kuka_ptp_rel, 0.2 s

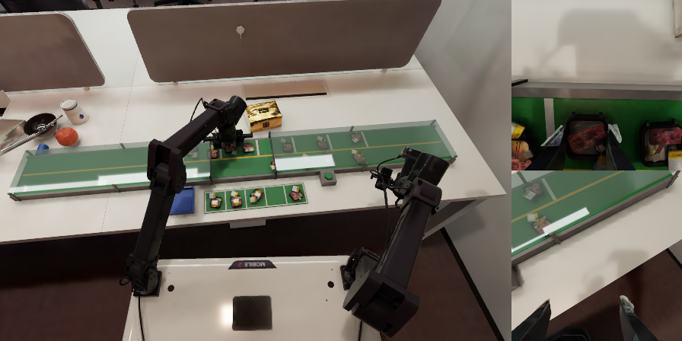R joints -35 51 48 -46 -7 -6, 225 -434 167, 57 -28 -77, -44 -90 0, 57. L joints -29 136 126 -66 -9 -32, 466 73 45, 23 2 -97, 8 -100 0, 36. Camera -166 0 866, 54 -2 -84, -3 -100 1

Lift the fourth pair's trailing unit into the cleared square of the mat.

R: GRIP(57.7)
L: PTP_REL {A1 -0.41, A2 -0.22, A3 1.33, A4 -1.72, A5 -0.03, A6 -0.34}
L: GRIP(23.1)
